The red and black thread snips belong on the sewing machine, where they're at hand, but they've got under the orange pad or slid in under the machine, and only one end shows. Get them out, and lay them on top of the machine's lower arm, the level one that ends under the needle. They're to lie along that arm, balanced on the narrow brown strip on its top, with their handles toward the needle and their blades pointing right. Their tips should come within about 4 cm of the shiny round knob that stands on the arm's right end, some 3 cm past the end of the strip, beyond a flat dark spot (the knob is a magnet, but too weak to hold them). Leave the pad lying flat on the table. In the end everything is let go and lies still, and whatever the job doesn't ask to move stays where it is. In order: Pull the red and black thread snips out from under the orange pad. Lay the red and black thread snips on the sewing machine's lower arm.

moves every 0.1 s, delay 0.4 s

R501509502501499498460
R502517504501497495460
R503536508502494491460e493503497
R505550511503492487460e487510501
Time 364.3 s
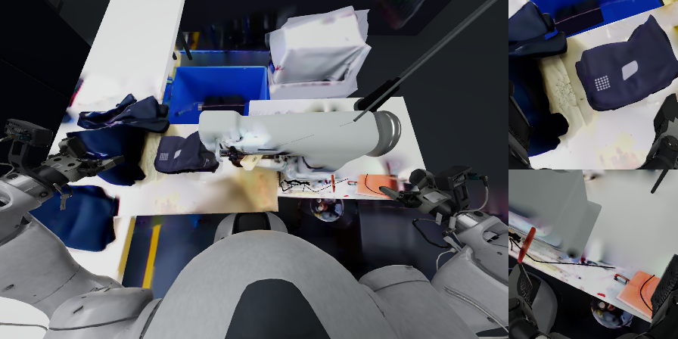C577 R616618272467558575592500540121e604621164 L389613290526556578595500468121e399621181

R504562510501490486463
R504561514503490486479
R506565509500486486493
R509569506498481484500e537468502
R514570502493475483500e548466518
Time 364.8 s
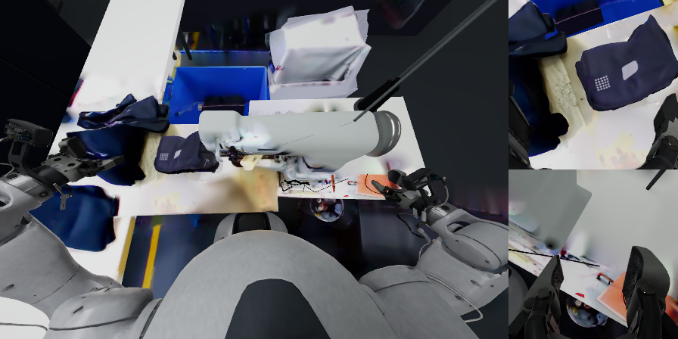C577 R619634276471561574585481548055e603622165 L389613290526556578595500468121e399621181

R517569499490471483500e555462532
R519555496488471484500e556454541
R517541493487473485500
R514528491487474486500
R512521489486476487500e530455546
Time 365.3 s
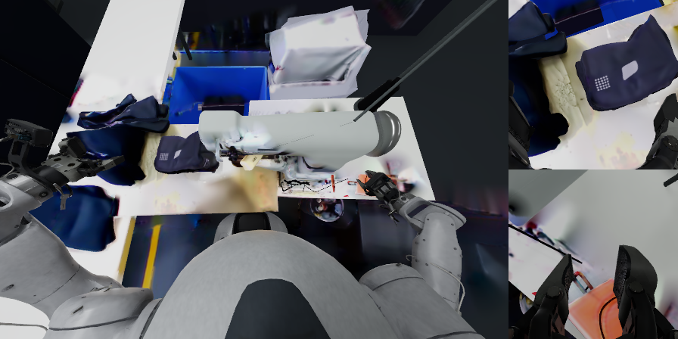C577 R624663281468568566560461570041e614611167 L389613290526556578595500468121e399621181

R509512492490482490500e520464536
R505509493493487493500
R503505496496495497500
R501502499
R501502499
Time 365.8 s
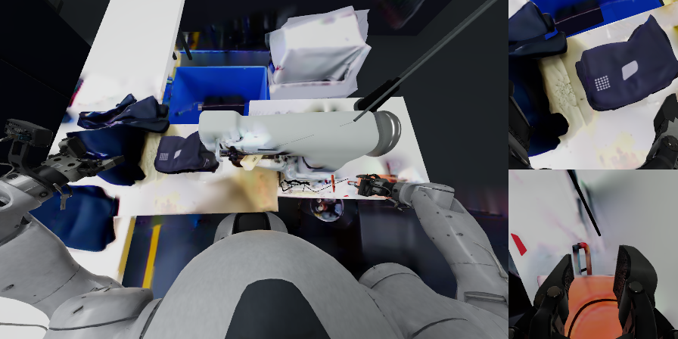C577 R632679278464588532510470595041e634591187 L389613290526556578595500468121e399621181

hold
hold
hold
hold
R500505500499500499500
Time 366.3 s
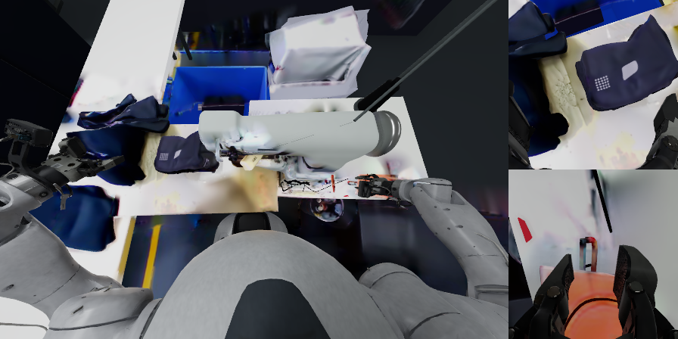C577 R632681277465590527505473596041e636587192 L389613290526556578595500468121e399621181

R500510501497501499500
R499516502494503498500
R500520503493503496500
R499518502496501497500
R499514501e503488522
R500510500e502490517
R500509496497499499500
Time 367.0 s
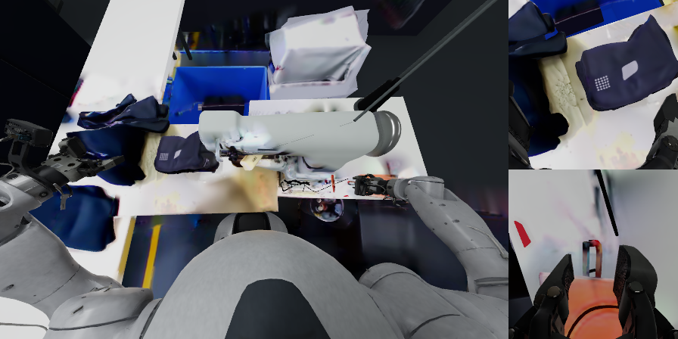C577 R632687277469592522509480597041e637585198 L389613290526556578595500468121e399621181

R500505497
R501504496
R500500500500500500500
R500500500
hold
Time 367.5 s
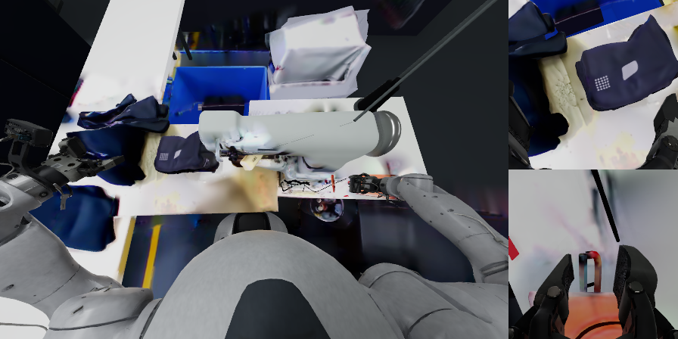C577 R632690279469593522509480598041e638582205 L389613290526556578595500468121e399621181

hold
hold
hold
R500501498499500500500
R501502496498500499500
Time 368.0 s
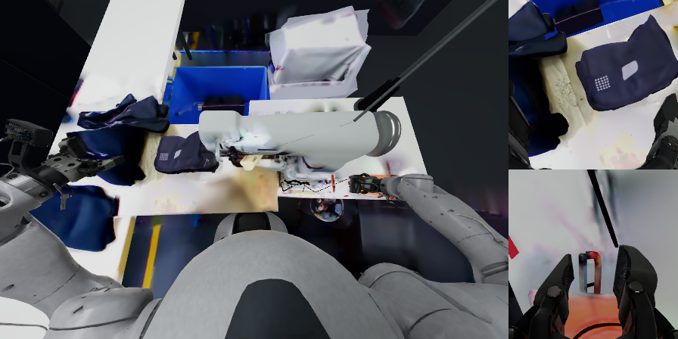C577 R632691279470593522509480598041e638582205 L389613290526556578595500468121e399621181

R501503495
R501504496
R501504496
R501504496
R501504495
R501504495
R501504495
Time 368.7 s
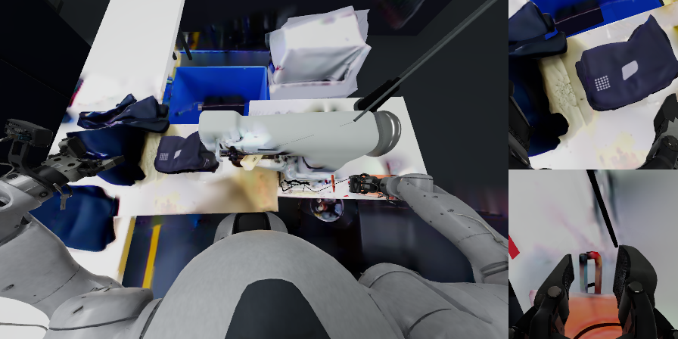C577 R632691279470593521509481598041e638582205 L389613290526556578595500468121e399621181

R501504495
R501504495
R501504495
R501504495
R501504495
R501504495
R501504495
R501504495
R501504495499500500460
R501504495499500500460
R502502496499500500473
R501500499500500500481e500499504
R501500498499500499481
R500501498499500500481
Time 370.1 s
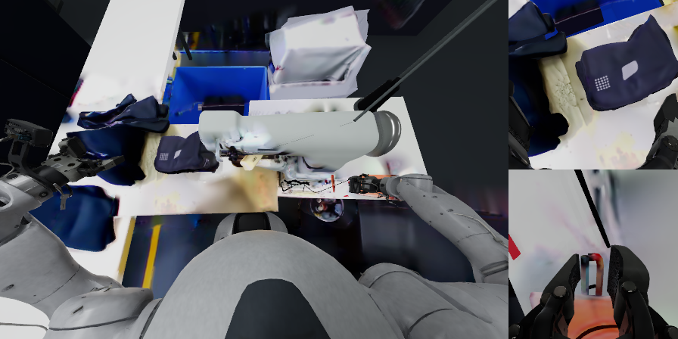C577 R632691278470593521509481598023e638582205 L389613290526556578595500468121e399621181

hold
hold
R500498499500500502490
R500496499500500504490
R500491500501500508490
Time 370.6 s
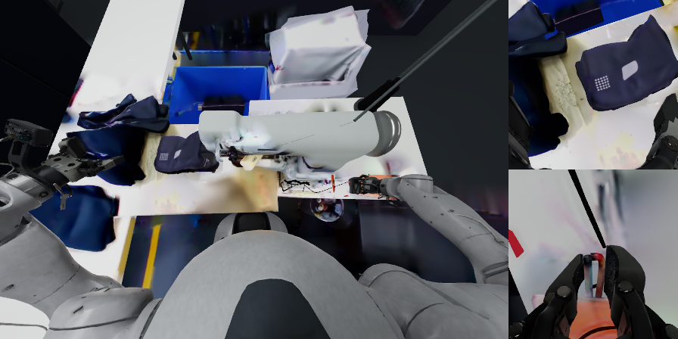C577 R632691278470593521509481598020e638581205 L389613290526556578595500468121e399621181

R499487500501500511490
R498485501502501513490
R497484502503501514490
R495486501505501514490
R491486500506502514490
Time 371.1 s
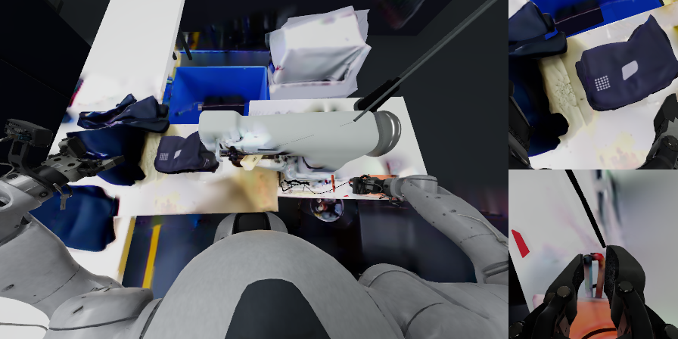C577 R631688277461590521510482598020e638581205 L389613290526556578595500468121e399621181

R486489498507503513490
R482490498508503511490
R477492496507503509483
R473492497507504509483
R476489498506504506484e496512469
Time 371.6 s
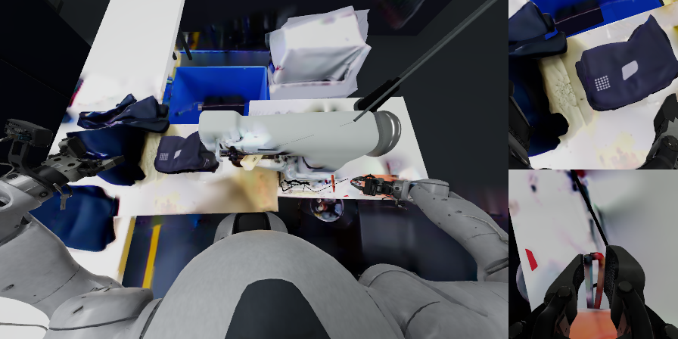C577 R626680278439573531519476595018e638582205 L389613290526556578595500468121e399621181

R479487497505503504490e494513466
R485486501506503504490
R491490501504502502490
R496495501
R499497501
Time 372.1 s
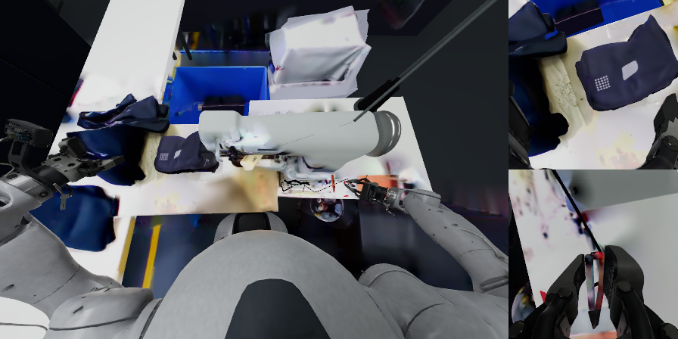C577 R615677275433562539526470592017e637584196 L389613290526556578595500468121e399621181

hold
hold
R493495497499499501490
R486491493
R469484486498499503490
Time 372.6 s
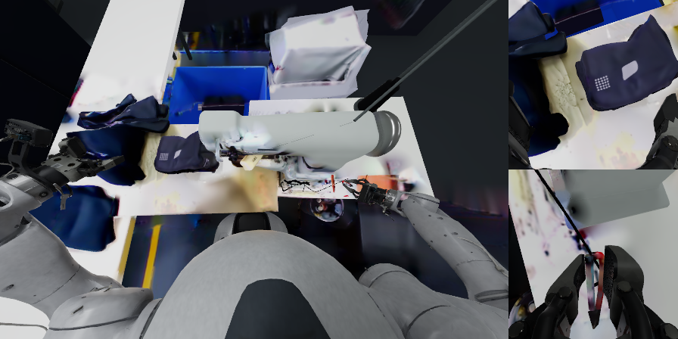C577 R612674275432559544529467590017e636586188 L389613290526556578595500468121e399621181

R456479479496498505490
R448480474495498510490
R447485471494499513490
R445492469493499515490
R444496468494499517490
R442498472494499514490
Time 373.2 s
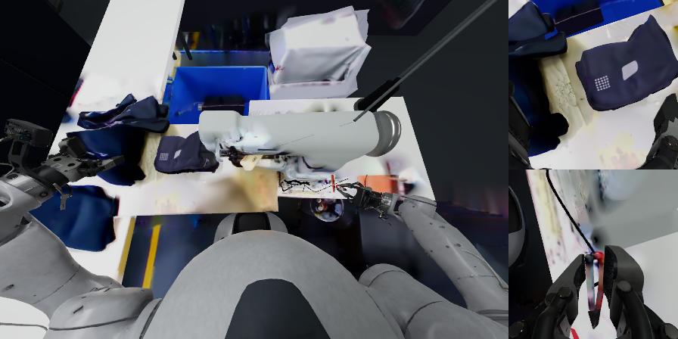C577 R595666267426556537528476593017e633586180 L389613290526556578595500468121e399621181

R441497476494499510490
R438495481496499507490e494509492
R437496484497499505490e494512495
R436495489498498503490
R436495491498497501490
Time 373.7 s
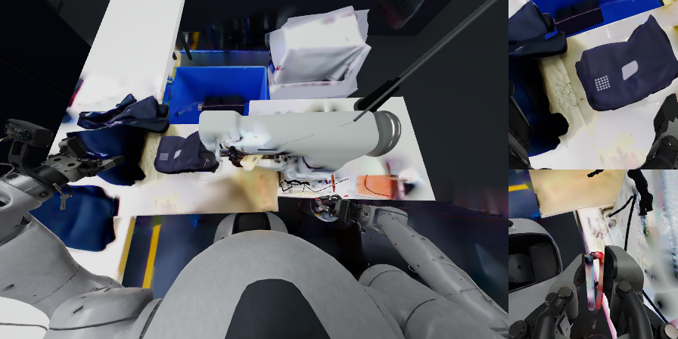C577 R567664252414542530531494595017e630588174 L389613290526556578595500468121e399621181

R435496497498496498490
R435497502498496496490
R436497509499495492490
R436497515499494490490
R435495522501494490490
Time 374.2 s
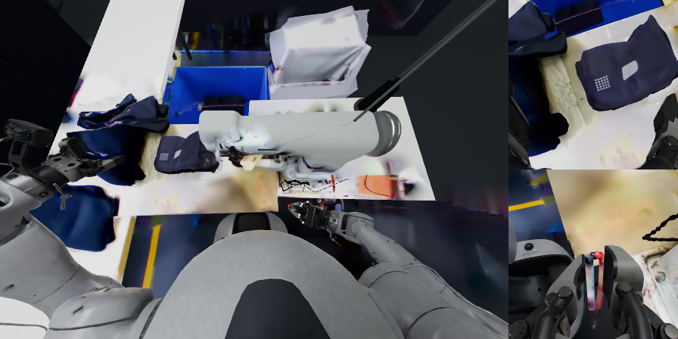C577 R538665246413542526529500596017e628595175 L389613290526556578595500468121e399621181

R435495524501495489485
R438499524503494487500
R443505522504493484500
R450512520506493481500
R454516518508492479500
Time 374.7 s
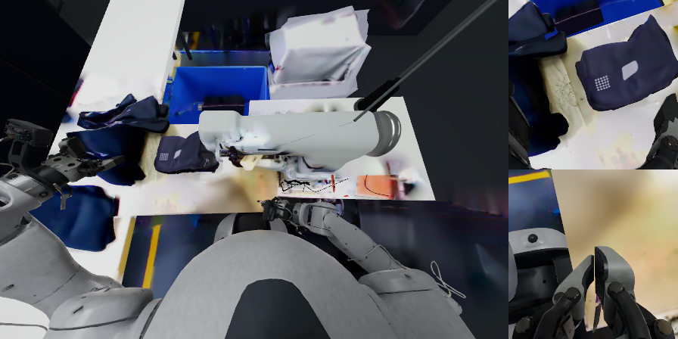C577 R509669249423562516520500598000e616622188 L389613290526556578595500468121e399621181

R461519514507492479500
R466519512507493482500
R474519508505495488500
R480518505503496492500
R488517503501498495500
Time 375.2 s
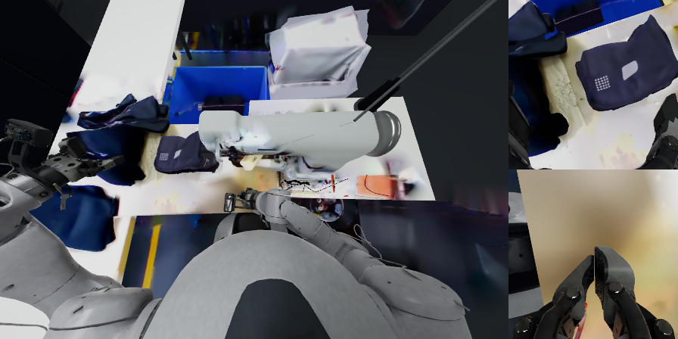C577 R486678258450585515506486599000e584644208 L389613290526556578595500468121e399621181

R491515502
R495510501e501499507
R497507501e503499508
R499504502
R501503501
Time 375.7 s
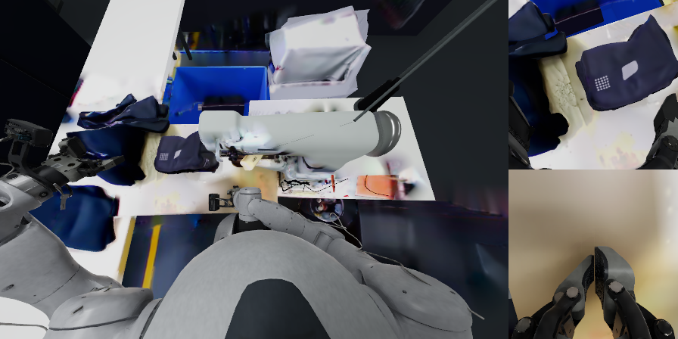C577 R476688262464592517496480598000e568645217 L389613290526556578595500468121e399621181

hold
hold
R504492500500500500540
R506484499500500500540
R519470496499502508540
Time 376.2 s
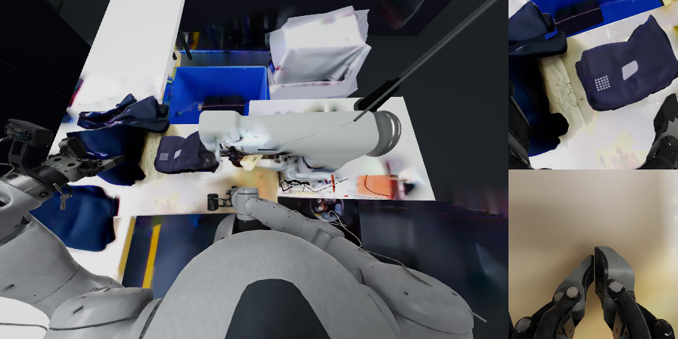C577 R475689262464592517496480598000e570645218 L389613290526556578595500468121e399621181

R531462492496503515530
R542463491495504518518
R545464491495504519507e568483476
R537475492496503513500e554482483
R527485497498503507500
R512494498499501503500
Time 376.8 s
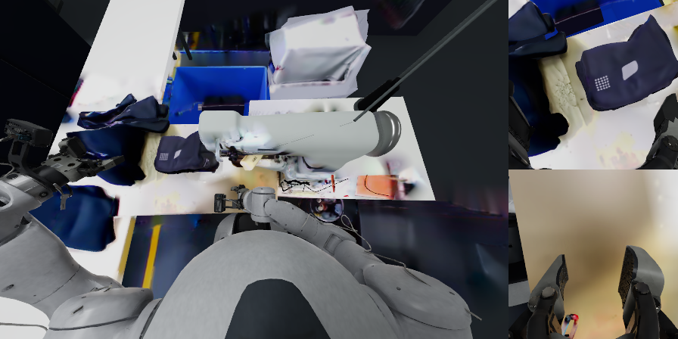C577 R483676259451586514501484599056e579644214 L389613290526556578595500468121e399621181

R505499499
hold
hold
hold
R505502498500502499480
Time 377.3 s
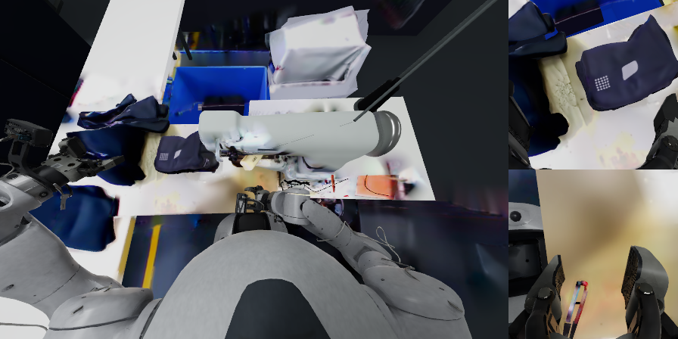C577 R495667257437577512507490599060e599639207 L389613290526556578595500468121e399621181

R509505497501503498480
R518512493501506495488
R526517490501509493500
R531521486501510492500
R533523485501511491500
R532523484501510491500
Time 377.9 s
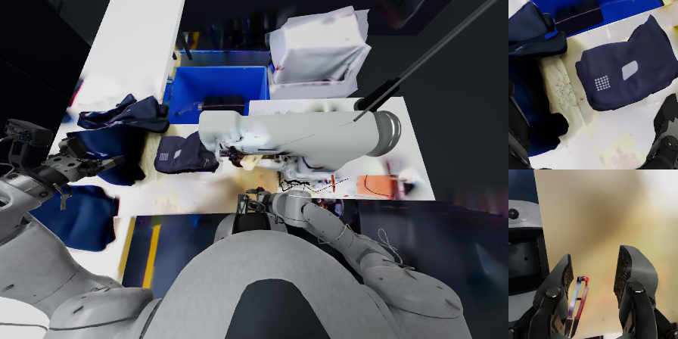C577 R499669256441579517512488599041e602637204 L389613290526556578595500468121e399621181

R529521484501509492500
R521515488501506494500
R512509491500504496500
R505503496
R501501497
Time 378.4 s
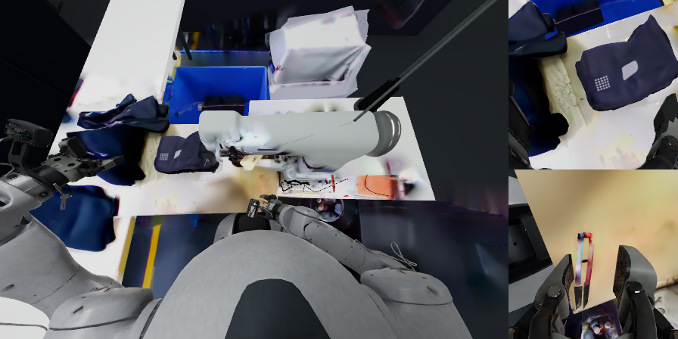C577 R514678252457585529528481594041e609632194 L389613290526556578595500468121e399621181

hold
hold
hold
R501504500
R501509500
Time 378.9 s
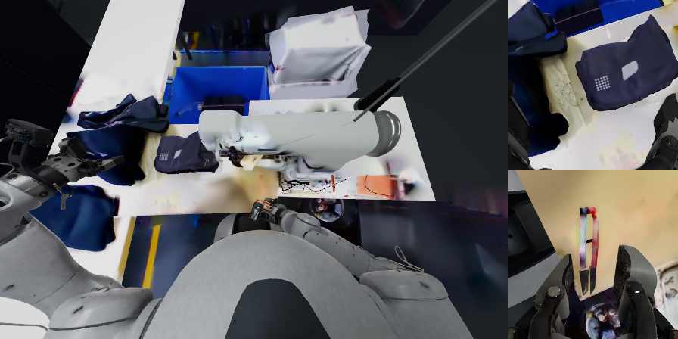C577 R519682249462587532531479593040e612629190 L389613290526556578595500468121e399621181

R503515499
R503518499
R503517499
R502513499499501500500
R501509499
R500506499
R500503500
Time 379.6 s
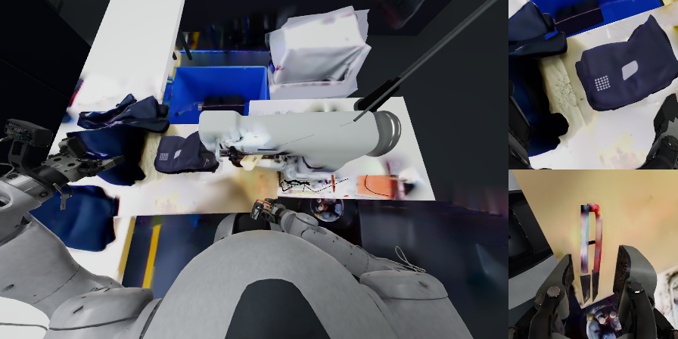C577 R519688249462587532532479593040e612628190 L389613290526556578595500468121e399621181

R500503500
R500503499
R500503499
R501503499
R501503499
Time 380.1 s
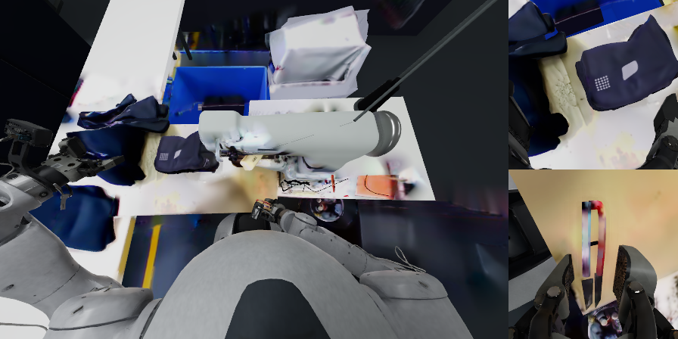C577 R519689249462587532532480592040e612628190 L389613290526556578595500468121e399621181

R501503499
R501503499
R501503499
R501503499
R501503499
R501503499
R501503499
R501503499500500500460
R501504499500500500460
R502503500500500499474
R501501500500500499486
R500498500500500500486
R500495501500500500486
R497487503501498500490
R494480506502497500490
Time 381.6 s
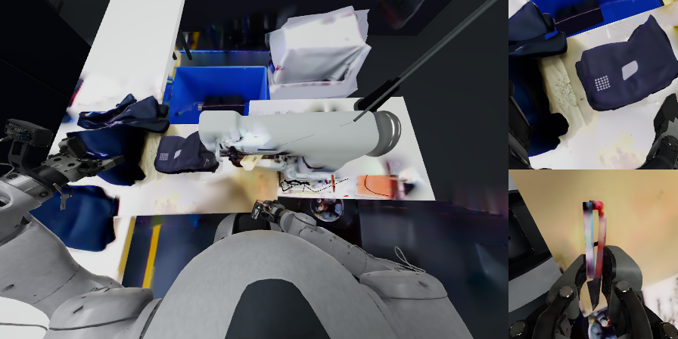C577 R519690249462587532532480592015e612628190 L389613290526556578595500468121e399621181

R488478510503494501490
R484480512504492502490
R489487510503495502490
R494494505
R497497502
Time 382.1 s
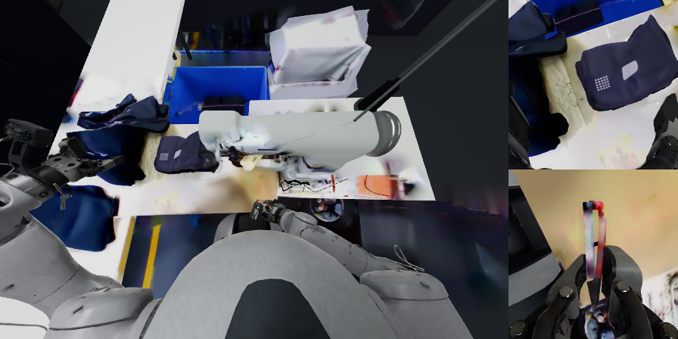C577 R519686249463587531529479593015e612629191 L389613290526556578595500468121e399621181

R498497501
R498498501
R498498501
R498498501
R499498501
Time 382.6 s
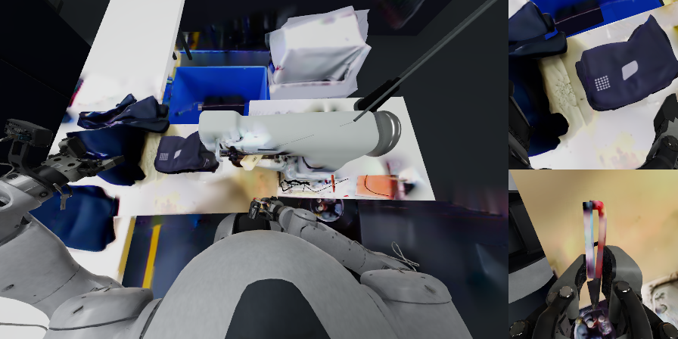C577 R516683252460586531523477594014e610631194 L389613290526556578595500468121e399621181

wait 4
R496494504503498500490
R493488507505495500490
R485475515509490500490
R480465524513486499490
R477459533517486499490
R479459538520488499490
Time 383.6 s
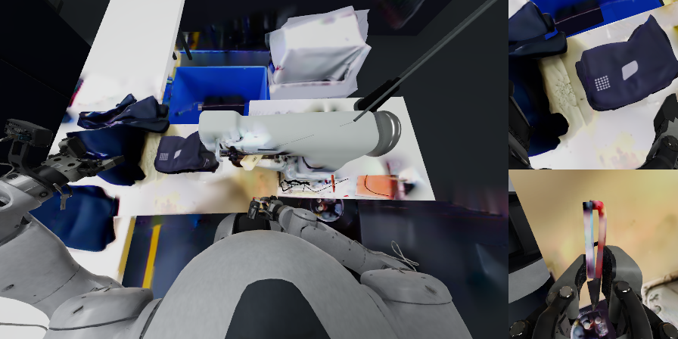C577 R514680253458585533520474594014e609632197 L389613290526556578595500468121e399621181

R485462540522490498490
R489464541522491498490
R498468539521494498490e504496517
R507472538521496499490e511491512
R515479531515499498490
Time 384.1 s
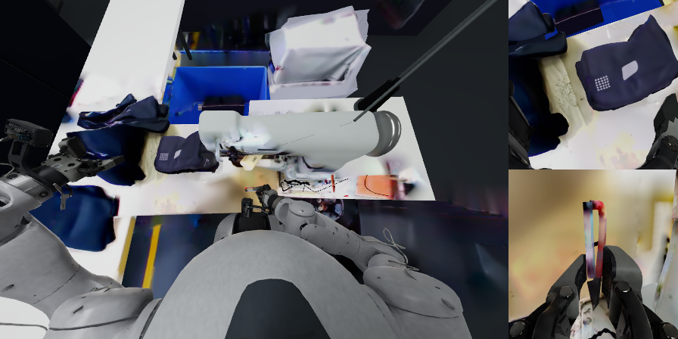C577 R505662270452574547497445583014e606635207 L389613290526556578595500468121e399621181

R521484527510502497490
R521484522507503498490
R522486520505504499490
R516490514503503499490
R511494509
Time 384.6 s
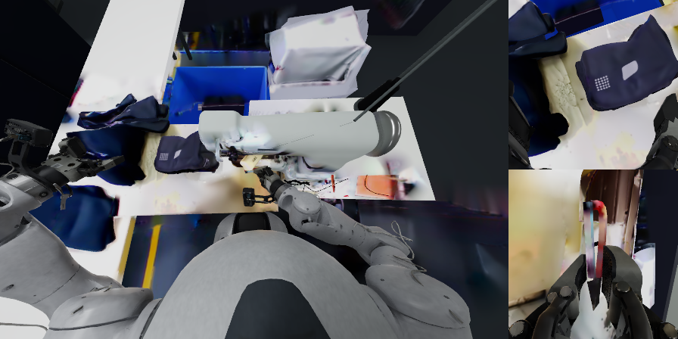C577 R508648287450558564491423563014e609632214 L389613290526556578595500468121e399621181

R505497504
R503499502
hold
hold
hold
